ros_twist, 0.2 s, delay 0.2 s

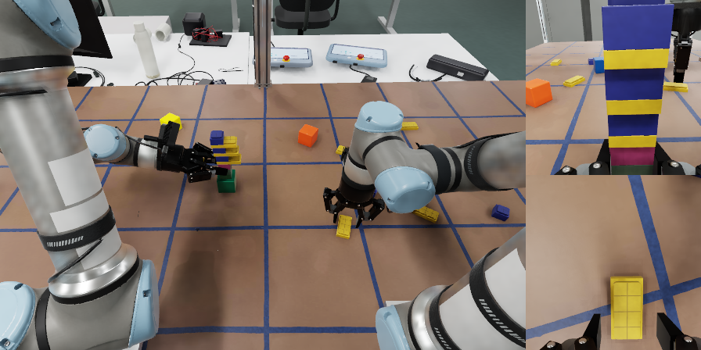R 308 -202 37, 0 -1 -100, -29 -96 1, 50. L 460 110 80, 1 -96 -26, -100 -1 -1, 32. Camera -138 6 668, 69 0 -72, -1 -100 -1

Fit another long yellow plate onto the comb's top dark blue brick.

right_twist: {linear: {x: -0.001, y: 0.002, z: 0.003}, angular: {x: 0.03, y: -0.01, z: 0.00}}
right_gripper: {position: 0.010}
left_twist: {linear: {x: 0.000, y: 0.000, z: 0.000}, angular: {x: 0.00, y: 0.00, z: 0.00}}
left_gripper: {position: 0.000}
